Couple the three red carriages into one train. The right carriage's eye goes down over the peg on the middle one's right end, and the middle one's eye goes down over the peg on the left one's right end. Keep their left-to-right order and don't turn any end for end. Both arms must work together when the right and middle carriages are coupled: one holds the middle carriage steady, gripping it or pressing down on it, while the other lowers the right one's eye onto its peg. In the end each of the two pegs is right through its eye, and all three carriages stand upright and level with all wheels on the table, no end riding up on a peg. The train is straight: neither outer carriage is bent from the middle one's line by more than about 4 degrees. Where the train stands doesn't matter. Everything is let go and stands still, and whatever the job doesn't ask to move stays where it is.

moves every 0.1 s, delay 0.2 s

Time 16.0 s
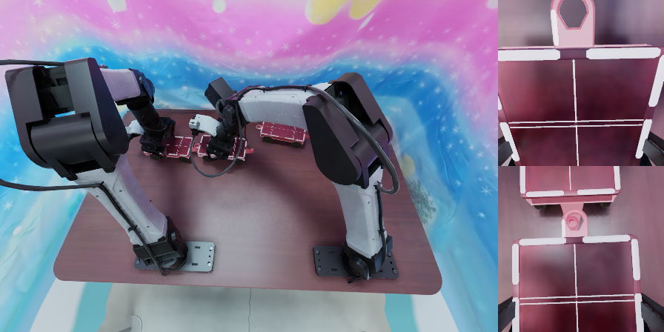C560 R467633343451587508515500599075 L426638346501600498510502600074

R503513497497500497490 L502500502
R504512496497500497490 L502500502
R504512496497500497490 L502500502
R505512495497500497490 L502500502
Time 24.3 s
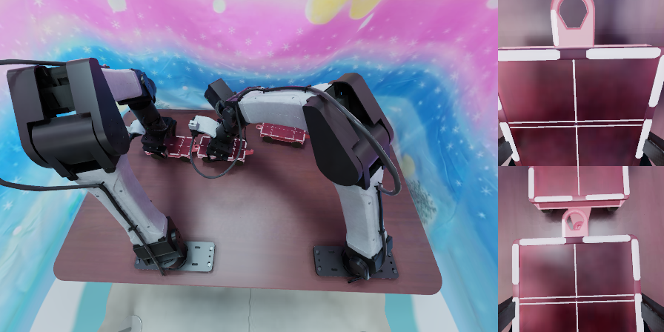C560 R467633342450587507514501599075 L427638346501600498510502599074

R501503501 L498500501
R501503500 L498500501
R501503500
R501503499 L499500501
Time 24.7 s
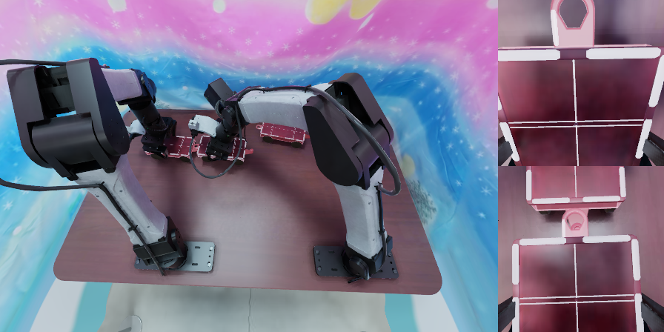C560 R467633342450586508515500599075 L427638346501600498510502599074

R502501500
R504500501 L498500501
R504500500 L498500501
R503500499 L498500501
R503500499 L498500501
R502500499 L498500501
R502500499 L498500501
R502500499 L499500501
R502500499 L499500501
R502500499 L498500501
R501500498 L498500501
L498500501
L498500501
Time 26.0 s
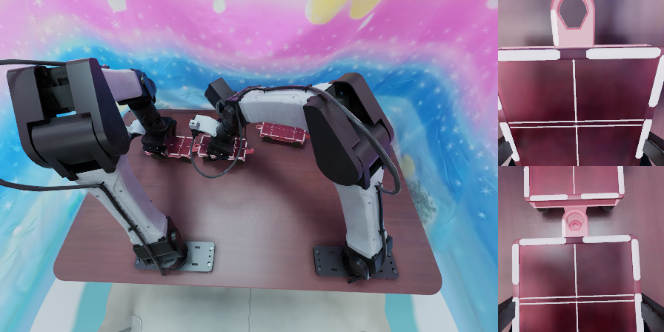C560 R467633343451587508515500599075 L427638346501600498510502599074

L498500501
R500502499 L498500501
R500505498499500499490 L498500502
R501508498 L499500502
R501510498498500498490 L499500501
R502513498497500498490 L498500501
R502516497497500498490 L498500501
R501515498497500498490 L498500501
R501515498497500498490 L498500501
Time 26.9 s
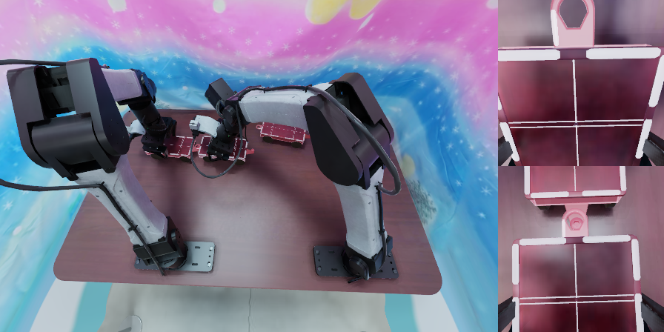C560 R468633342451587507515500599075 L427638346501600498510502599074

R501515498497500498490 L498500501
R501515498497500498490 L498500501
R501515498497500498490
R501513498
R500507498
R500502499 L499500501
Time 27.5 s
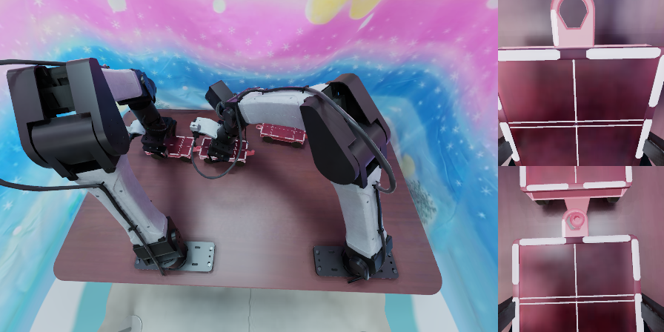C560 R468636342453588506515501599075 L427638346501600498510502599074

L499500501
L498500501
R500500499500500500524 L498500501501499500525
R500500499500500500524 L498500501501499500525
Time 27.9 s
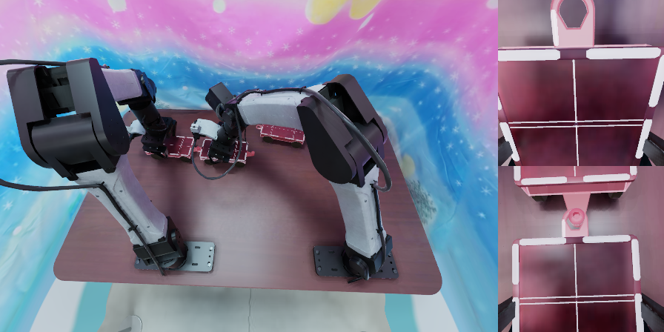C560 R468637342453588506515502599075 L427638346501600498510502599074

R500500499500500500518 L499499501500499500518
L499497502
L499497502
L499497502
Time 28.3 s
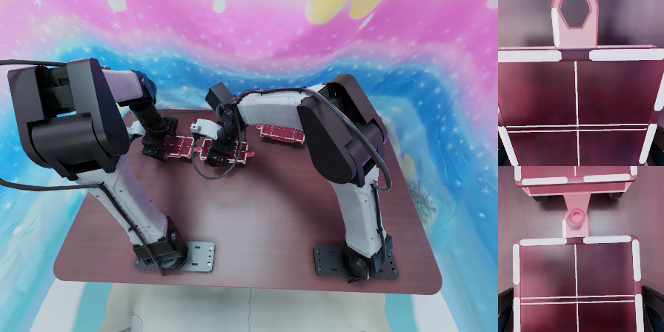C560 R468637342453588505515502599097 L427639346501600498510502600097

R508480498 L506475502
R514460497 L514453500
R525454504 L523451498
R532448513503501502500 L532457492
R534453517504502503500 L533469487
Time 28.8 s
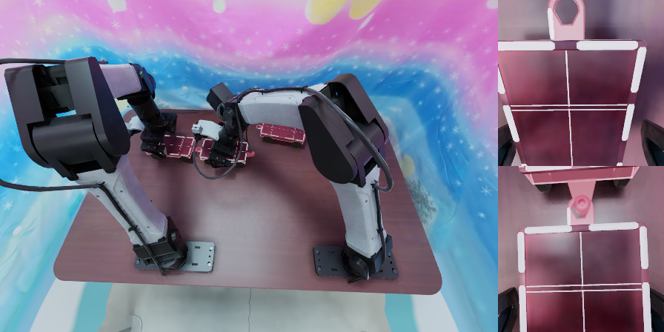C560 R470636341455589503515505599098 L428633348501600499509501600097

R538467516503501502500 L534479486
R539477514502500501500 L534484489
R538481513502499501500 L534484491501499500500
R539484513502500501500 L535486492
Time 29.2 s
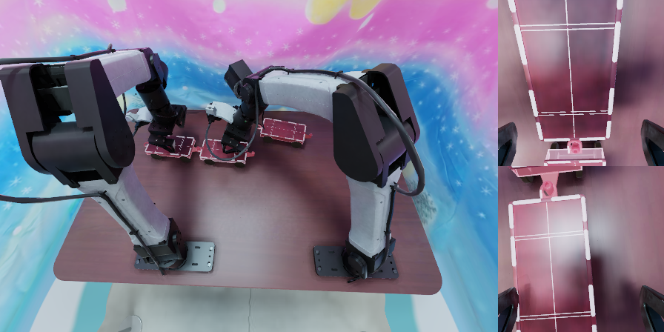C560 R482625348454588506520503598098 L439625346501600498511502599097

R540484513503500502500 L535488491
R539486512503499502500 L535492489
R540490510503499501500 L535496488
R539494509 L534498488499497500500
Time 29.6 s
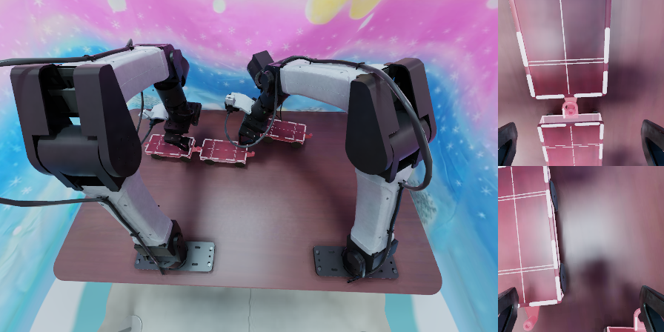C560 R495624354454588508523503597098 L451623346501600499513501599097

R536496507502498501500 L530499488499497500500
R525495503 L521499490499497500500
R519498501501498501500 L516501491499497500500
R516501500 L513504491
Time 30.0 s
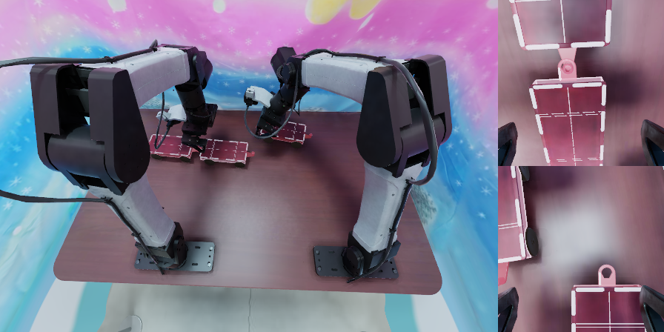C560 R507624360454588511526502597098 L463623344501600499513501599097

R514503499 L513505492
R513505499500498501500 L513506493
R513507499 L511505495
R510509497 L508506496
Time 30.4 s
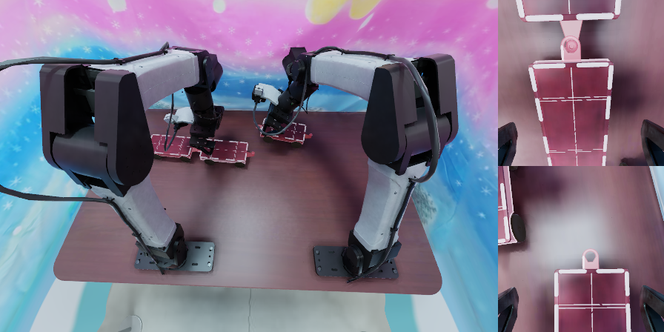C560 R512623362453587512525500597098 L468623342501600498511501599097

R508509496499499500500 L507506495
R507510496 L507507495
R508510498 L507508495
R507508500 L506508495
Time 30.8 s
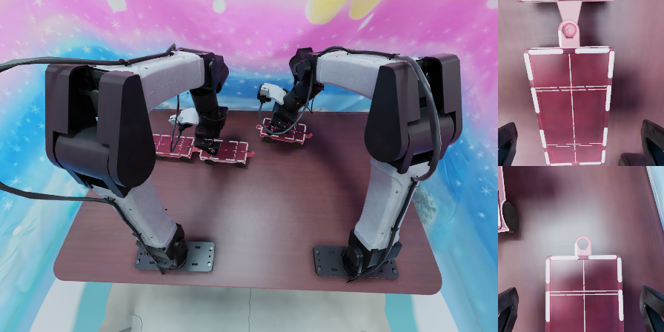C560 R516624363453587512526500597098 L470624342502600499511500599097

R505508499 L504507496
R502508498 L502506496
R500507497 L500506496
R500506497 L500506496
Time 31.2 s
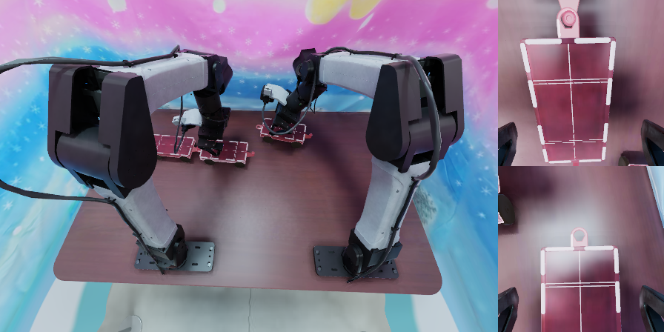C560 R518625364453587513526500596098 L472624342502600500510500599097

R500507497 L500506496
R500506497 L500506496
R500505497 L500505496
R500502498 L500504497
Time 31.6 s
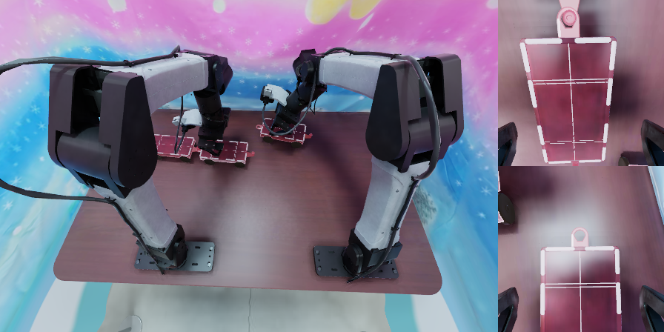C560 R518626363452587512525500597098 L472625342502600500510500599097

L500502498
hold
hold
hold
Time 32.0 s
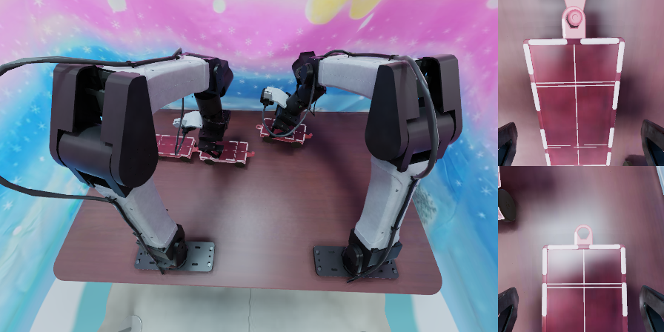C560 R518627363452587511525501597098 L472626341501600498510502599097

hold
R500507500 L501509499
R501513501 L501517499
R501517501 L501521499
R501513502 L501515502
R501512503 L502511504
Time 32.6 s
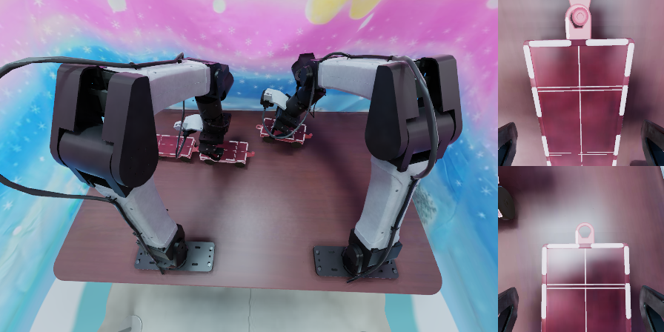C560 R518629362452587511525501597098 L472629340501600497511503599097

R501510503 L502509504
R501510503 L502510502
R501511502 L501511501
R501511502 L501510502
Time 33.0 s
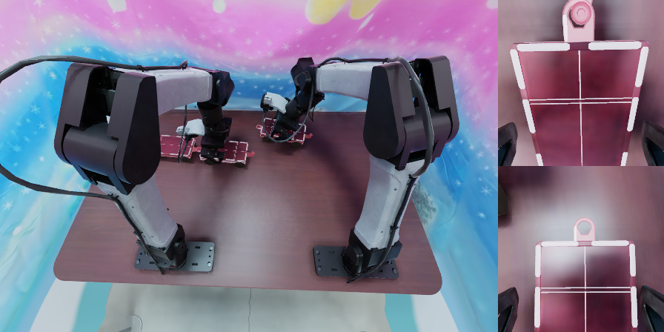C560 R518632362452587511525501597098 L472633340501600498511502599097

R501510502 L501510502
R501510502 L501509502
R501508501 L501507502
R501505501 L501504502
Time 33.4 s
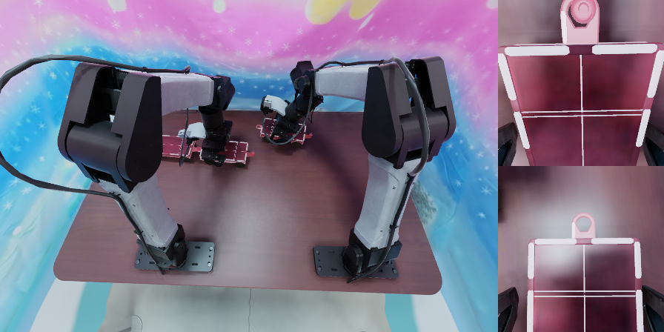C560 R518635363452587511525501597098 L472636340501600498511502599097

R501503501 L501501502
R501503501
R501503501
R500503501
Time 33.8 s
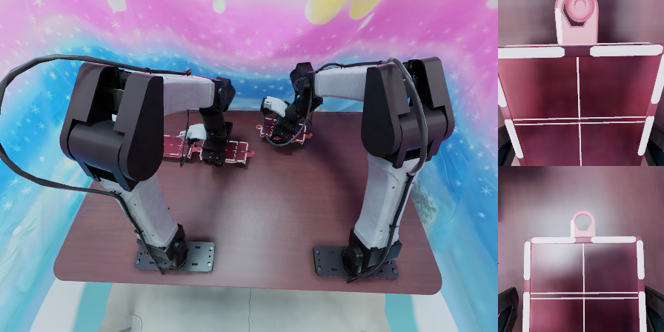C560 R518636363452587512525501597098 L473638340501600498511502599097

R500502500
hold
hold
hold
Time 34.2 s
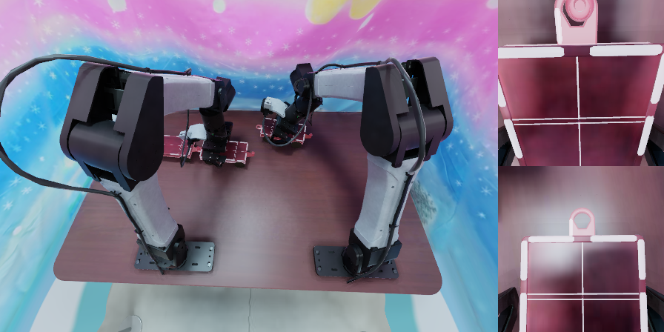C560 R518637363452587511525501597098 L473638340501600498510501599097

R500500501500501500464 L500500500500500500464
R500500500500501500464 L500500500500500500464
R500500500500501500480 L500500500500500500480
R500500500499501500488 L500500500500500500489
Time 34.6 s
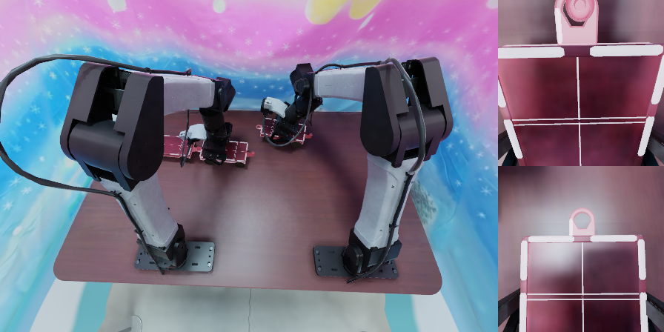C560 R518637363452587511525501597078 L473638340501600498510501599078

R500500500500501500488 L500500500500500500489
R500500500500500500488 L500500499500500500489
R500485497
R500470494
R500464494
R500461481501498500490
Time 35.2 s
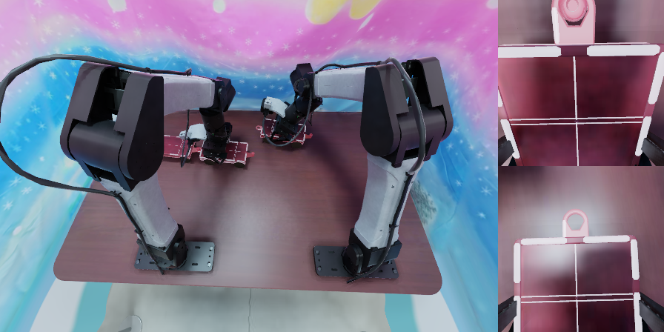C560 R518636363452587511525501597074 L473638340501600498510501599074

R499459472503496501490
R499463470504495501490
R497473462503493501490
R495482462502492501490
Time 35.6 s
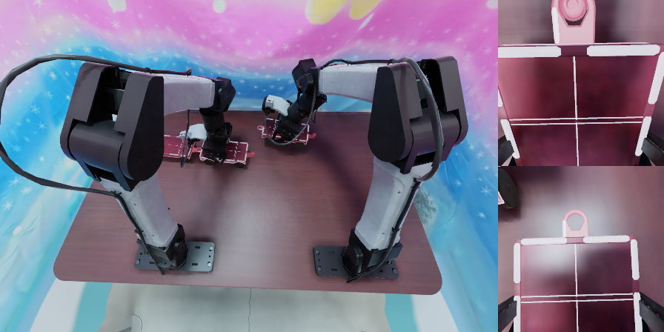C560 R519631358453588510525503597074 L473638340501600498510501599074

R495487462502492501490
R495485475503493501490
R493486482505494502490
R491487485505495502490
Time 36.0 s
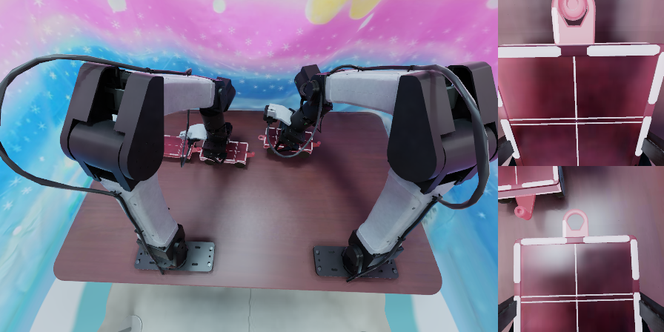C560 R520629346453588505520505598074 L473638340501600499510501599074

R491490484505495502490
R490489488505495502490
R491488492505496502490
R492488494506497502490
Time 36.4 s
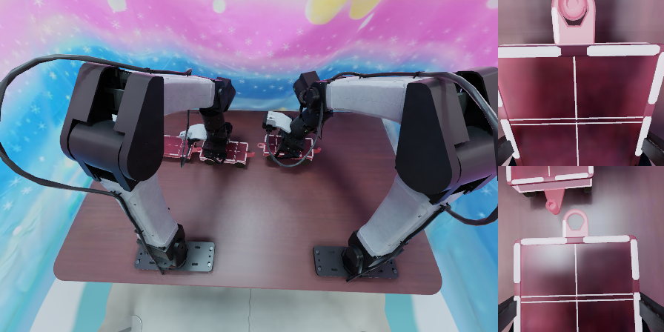C560 R519630340453588503517506598074 L473638340501600499510501599074

R492488493506497502490
R493488493505497502490
R493487495505497502490
R494487498505498502490
